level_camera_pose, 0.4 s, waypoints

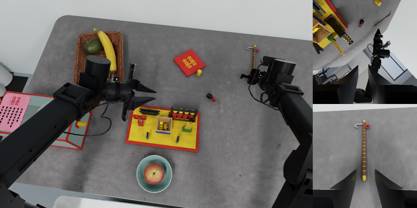R 421 709 421, 17 70 69, 97 -1 -24, 32. L -10 558 262, 90 42 12, 20 -64 74, 15. Camera 765, 0 92 38, 100 0 0
R605677355517570569597499476032 L498640315590542512520436574015

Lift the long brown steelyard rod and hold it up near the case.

R605679355516572568597500477031 L498640315590542512520436575016
